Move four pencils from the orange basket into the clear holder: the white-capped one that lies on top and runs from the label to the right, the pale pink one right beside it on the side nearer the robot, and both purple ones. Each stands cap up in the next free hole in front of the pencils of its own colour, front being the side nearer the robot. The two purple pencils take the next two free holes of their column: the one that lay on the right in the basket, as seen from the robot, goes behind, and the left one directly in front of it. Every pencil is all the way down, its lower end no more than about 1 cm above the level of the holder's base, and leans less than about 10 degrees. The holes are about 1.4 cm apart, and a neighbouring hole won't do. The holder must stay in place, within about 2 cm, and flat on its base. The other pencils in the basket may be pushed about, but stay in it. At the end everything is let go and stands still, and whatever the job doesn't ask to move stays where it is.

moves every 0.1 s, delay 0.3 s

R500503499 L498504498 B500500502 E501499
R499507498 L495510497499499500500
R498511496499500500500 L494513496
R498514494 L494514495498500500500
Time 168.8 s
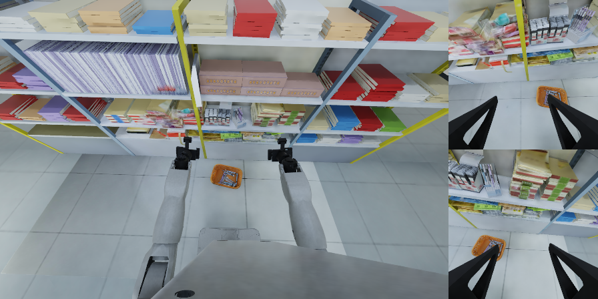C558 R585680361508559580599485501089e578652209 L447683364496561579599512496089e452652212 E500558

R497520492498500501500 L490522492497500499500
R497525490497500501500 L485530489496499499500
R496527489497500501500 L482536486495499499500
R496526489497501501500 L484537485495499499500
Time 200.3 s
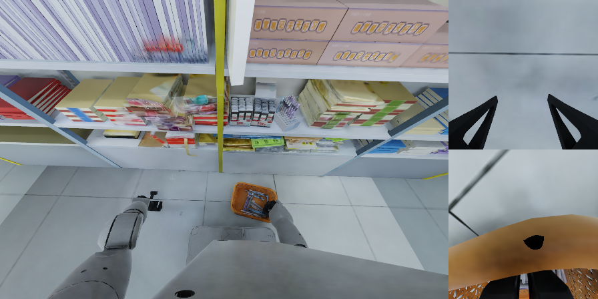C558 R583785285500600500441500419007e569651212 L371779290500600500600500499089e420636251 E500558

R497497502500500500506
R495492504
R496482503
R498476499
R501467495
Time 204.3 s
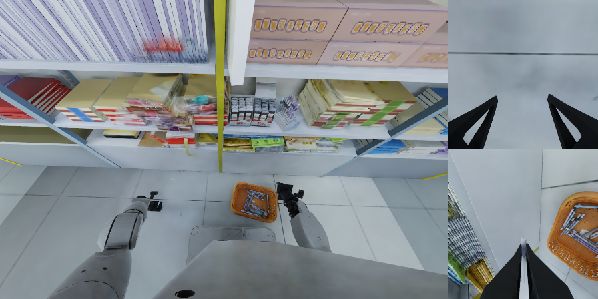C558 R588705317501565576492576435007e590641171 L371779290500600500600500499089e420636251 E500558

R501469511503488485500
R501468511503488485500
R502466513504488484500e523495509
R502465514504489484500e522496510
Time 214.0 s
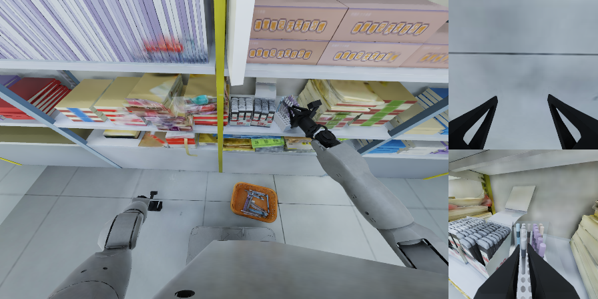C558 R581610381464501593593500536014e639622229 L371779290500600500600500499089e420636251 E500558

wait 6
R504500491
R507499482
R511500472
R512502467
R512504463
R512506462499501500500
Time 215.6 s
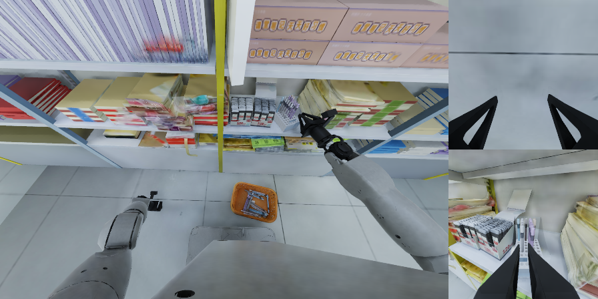C558 R589607365465501594594500535014e648615213 L371779290500600500600500499089e420636251 E500558

R493517474497513499500
R488518472497509499500
R484526474495510501500
R487527477495514502500e472527480
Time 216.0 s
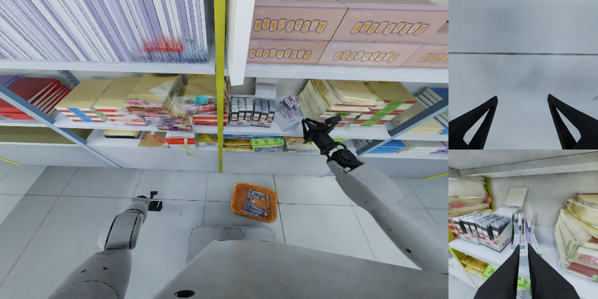C558 R591609358474502596596499527014e648614206 L371779290500600500600500499089e420636251 E500558

R488519483497510503500
R486523482495508508500
R492529482494510510500
R494521488496507508500
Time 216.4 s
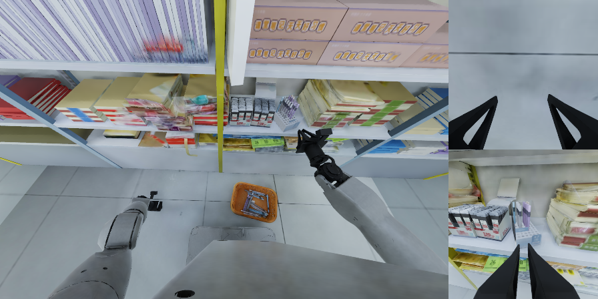C558 R586617349490508599600501510014e641620198 L371779290500600500600500499089e420636251 E500558

R491524489496504512510
R496525490496505516510
R499527491495506518505
R498531490494505519500
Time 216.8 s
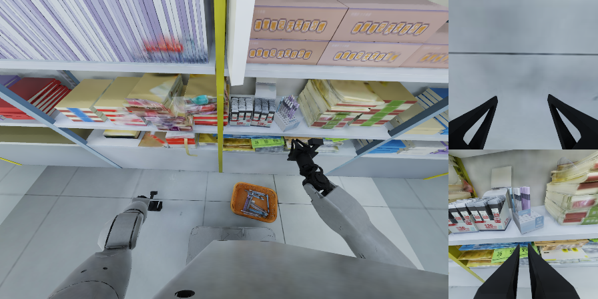C558 R582627343499514599599513499016e631628192 L371779290500600500600500499089e420636251 E500558

R500530492495504518500
R502528493496505518500e470514482
R501529493496505518500e468515482
R499530492495505519500
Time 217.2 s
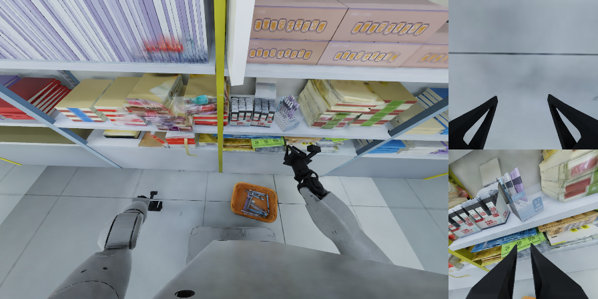C558 R581636340500520598593537492023e623633187 L371779290500600500600500499089e420636251 E500558

R499531492495505519500
R501529493496506518500
R501529493495507518500
R500529492495507518500
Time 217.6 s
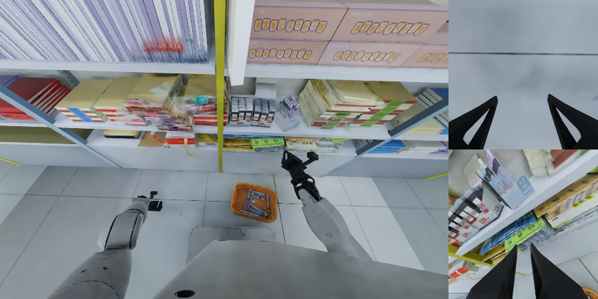C558 R580646337500526597579559484023e612637181 L371779290500600500600500499089e420636251 E500558

R500528493496507518500
R500529492495507518500
R500529492495507518500
R500528492495507517500e466508491
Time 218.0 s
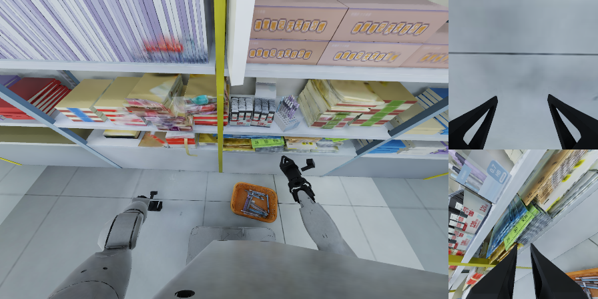C558 R581655335500531595563574476023e604640177 L371779290500600500600500499089e420636251 E500558

R500529492495508517500e465507492
R498530492495508518500
R498530492495508518500
R501529492495509517500
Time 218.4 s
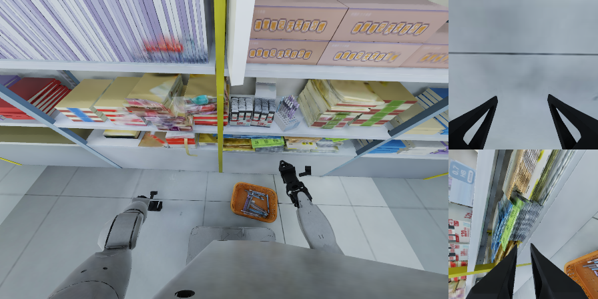C558 R581666333501537593537586465023e592642174 L371779290500600500600500499089e420636251 E500558

R501528493496509516500
R498529492496509517500
R499530492495509517500
R500530492495510517500
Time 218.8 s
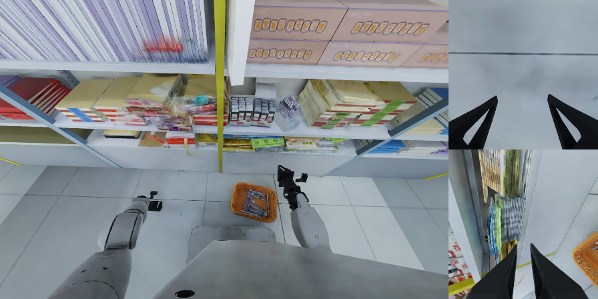C558 R581676330500543590510590457023e580644173 L371779290500600500600500499089e420636251 E500558

R499530491494510516500e473503501
R498531490493510516500
R498534488492510515500
R500537487491510514500
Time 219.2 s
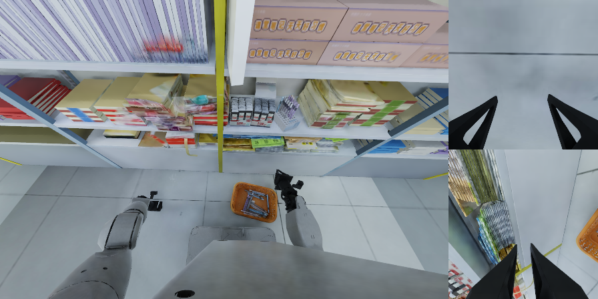C558 R581687327500548588483586453023e571644173 L371779290500600500600500499089e420636251 E500558

R499537485489509511486e496501500
R498535483489507508486e504501499
R499528485491504505494
R502529483489503503500
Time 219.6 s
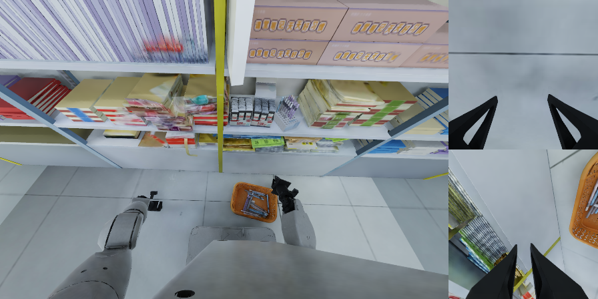C558 R580700322501558581458574447019e562645173 L371779290500600500600500499089e420636251 E500558

R501532480487502501500
R500531480487502501500e511502499
R500531479487501500500e513502500
R500531478487499499500
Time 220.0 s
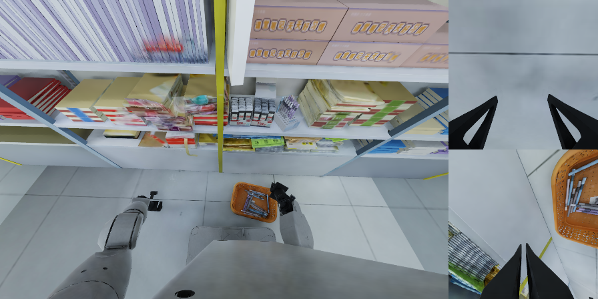C558 R580712316500570572450562440008e563645173 L371779290500600500600500499089e420636251 E500558

R503530480487500499500
R502530480487500499500
R500530481487500499500
R499528482488500500500
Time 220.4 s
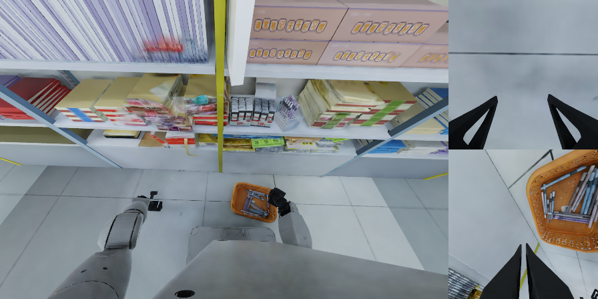C558 R579724307500582557449549430008e566645173 L371779290500600500600500499089e420636251 E500558

R500529481487500500500e512504508
R501531480487500499500e514504509
R502529482488500499500
R502529482487500499500
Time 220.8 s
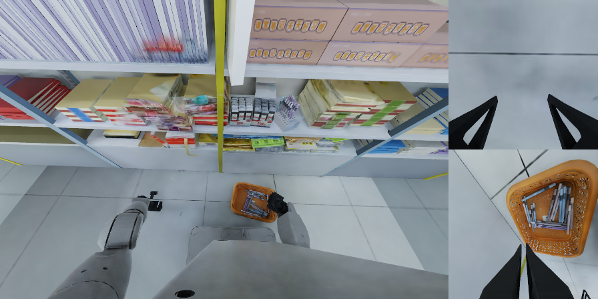C558 R578735298500591541448535422008e568646176 L371779290500600500600500499089e420636251 E500558

R500531481486500499500
R499528485488500499500
R501530490487500499500e512507524
R501534493485500499500e514508534
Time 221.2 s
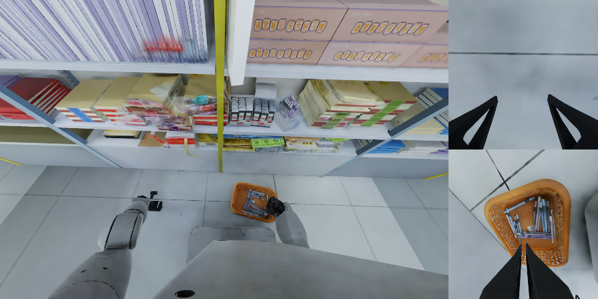C558 R578747290500597523448520417008e572647180 L371779290500600500600500499089e420636251 E500558

R505528499488500499500
R506524505493501499500
R502524503494500500500
R500524501493500500500e504505527
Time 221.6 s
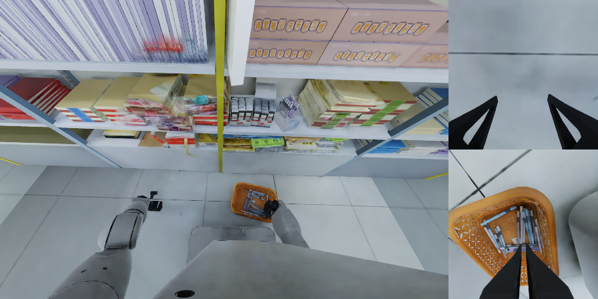C558 R577760284499600503449502414008e575649189 L371779290500600500600500499089e420636251 E500558

R498520501494500500500e505504523
R499513503497500500500
R504510503
R503510501
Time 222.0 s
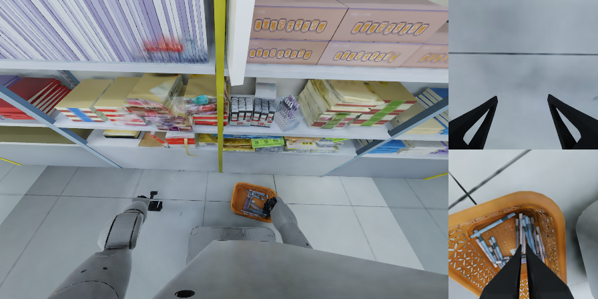C558 R578768284499600494449494414008e576650199 L371779290500600500600500499089e420636251 E500558

R501511499
R499510499
R499509501
R498508502
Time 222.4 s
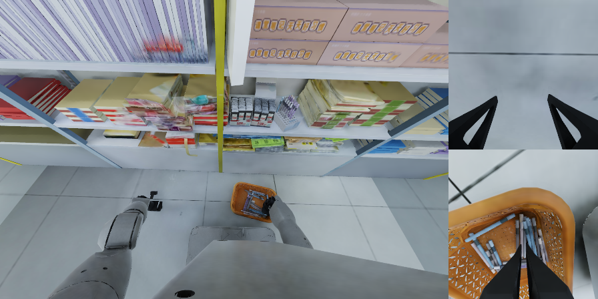C558 R579772284500600492449493414008e576651204 L371779290500600500600500499089e420636251 E500558

R497507501
R497505501
R498503501
R499502501
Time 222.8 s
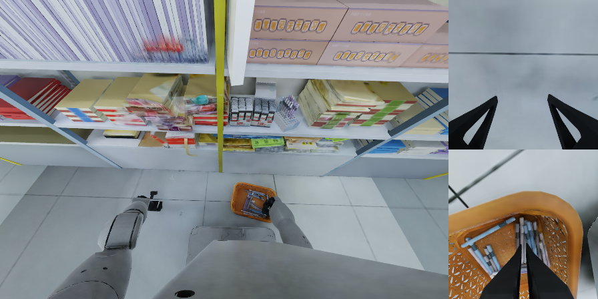C558 R579775284500600492449493414008e576651206 L371779290500600500600500499089e420636251 E500558

R499502501
R499502501
R498501501
R498501501
R498501500
R498501500
R498501500
R498502499
R499502499
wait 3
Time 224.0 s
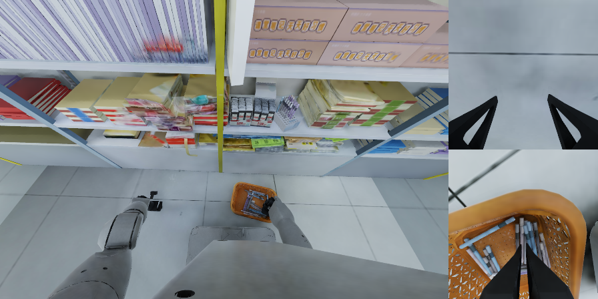C558 R579776284500600492449493414008e575651207 L371779290500600500600500499089e420636251 E500558

R498508501
R496513502
R495513503
R495508504
R498506504
R499508502
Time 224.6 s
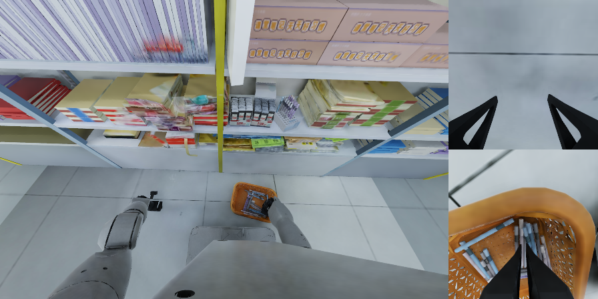C558 R579779284500600492449493415008e574651209 L371779290500600500600500499089e420636251 E500558

R500509500
R499509501
R499508502
R499505502
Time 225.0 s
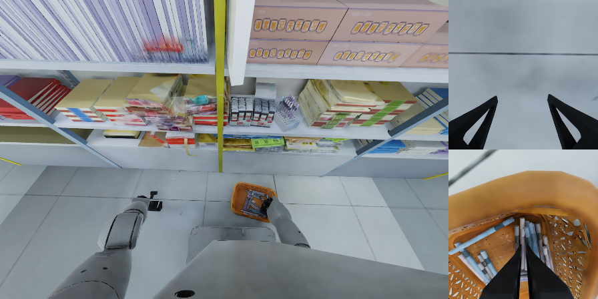C558 R578781285500600492449493414008e573651212 L371779290500600500600500499089e420636251 E500558

R499502503
R499502502
R500502501
hold
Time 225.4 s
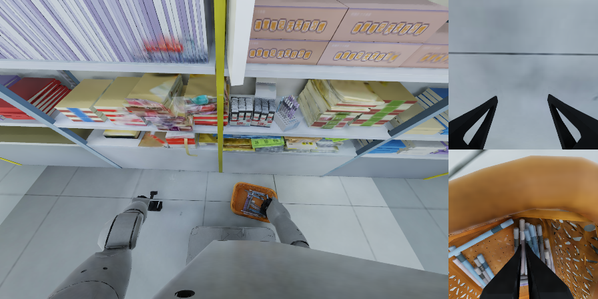C558 R578784285500600492449493414008e573651214 L371779290500600500600500499089e420636251 E500558

hold
R500503501
R500506501
R500506501
R500506502
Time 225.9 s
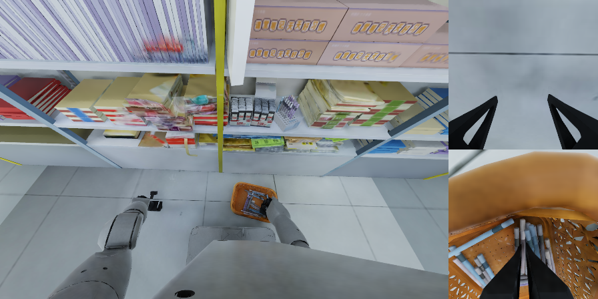C558 R578784285500600492449493414008e572651215 L371779290500600500600500499089e420636251 E500558

R500505503
R500506503
R503505498e495501503
R507504496
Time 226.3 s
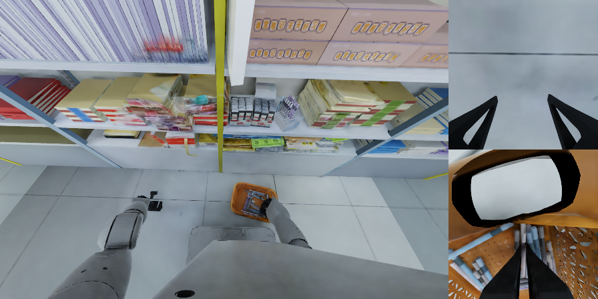C558 R578785285500600492449493415008e572651217 L371779290500600500600500499089e420636251 E500558

R508503494
R507503492
R507502492
R508503492
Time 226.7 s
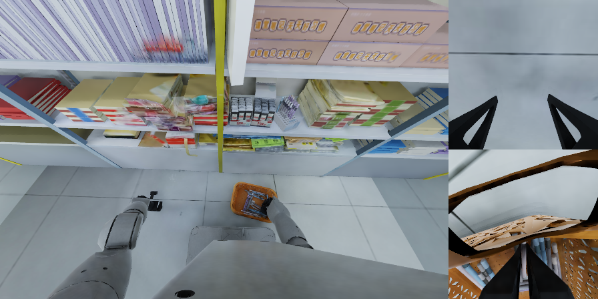C558 R580786287499600493448494415008e571651218 L371779290500600500600500499089e420636251 E500558

R509502493
R509502495
R507503495
R506505495
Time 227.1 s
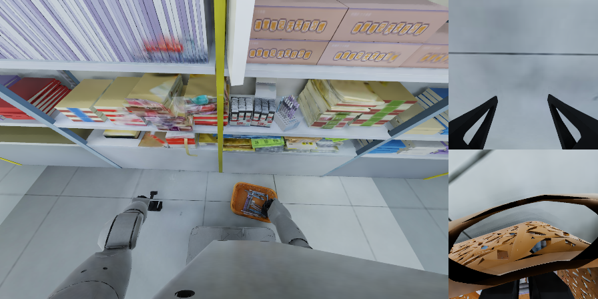C558 R581787284499600492449493415008e572651217 L371779290500600500600500499089e420636251 E500558

R504504497
R503503498
R503504496
R503504496
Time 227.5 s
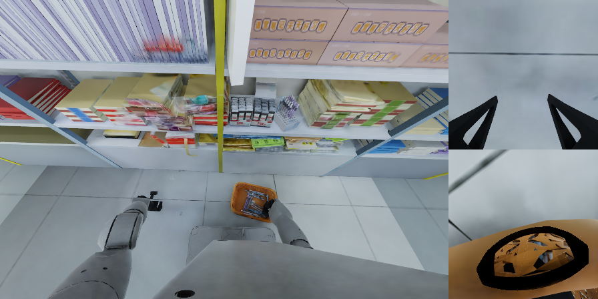C558 R582787284499600493449493414008e573651217 L371779290500600500600500499089e420636251 E500558

R503503497
R503503497
R503503497
R503503498
R503503498
R503503498
R503503497
R503503498
R503503498
R503503498
R503503497500500499495
R503503497500500499495
R503503498500500499495
R503503497500500499495
R503503497500500499495
R500498499500500499506
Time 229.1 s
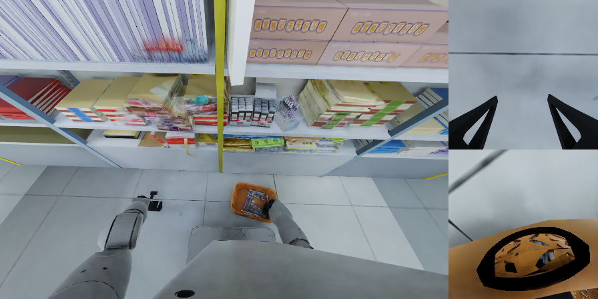C558 R582787284499600492449493415007e573651217 L371779290500600500600500499089e420636251 E500558

R497494500
R497484498
R499477498502499500500
R503466497505499499500
R507460491505499499500
R506467489504499499500
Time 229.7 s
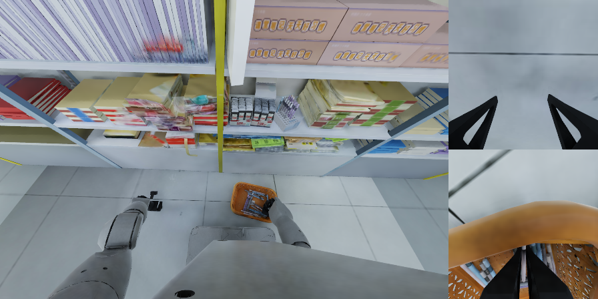C558 R581782285499600493448494415007e573651212 L371779290500600500600500499089e420636251 E500558

R505476490
R503489494
R503497500
R503500501
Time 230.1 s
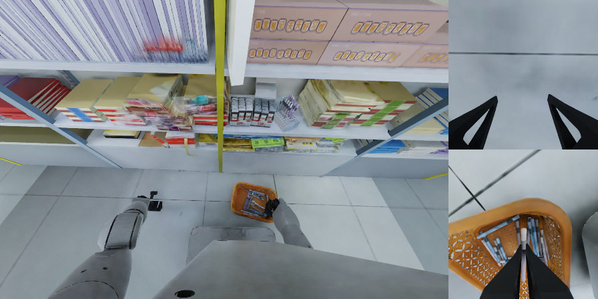C558 R582767284499600500449499414007e576650196 L371779290500600500600500499089e420636251 E500558

R502500501
R502501501
R503501500
R502501500
R502501501
R502501501
R502501500
R503501501
R503501500
R502501501
R503494504504499499500
R505488508507497499500
R507476512511494499500
R509470512514493498500
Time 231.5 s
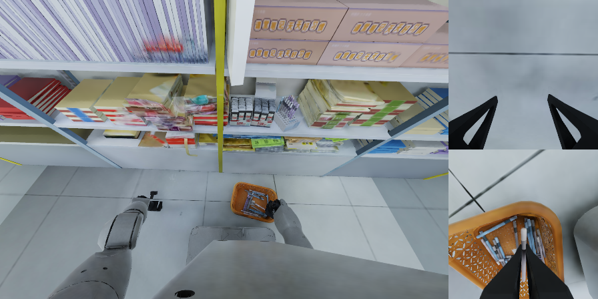C558 R582765283499600500449499414007e577650193 L371779290500600500600500499089e420636251 E500558

R510465514516492498500
R509464514516492498500
R509463516516492497500
R509462517516492497500
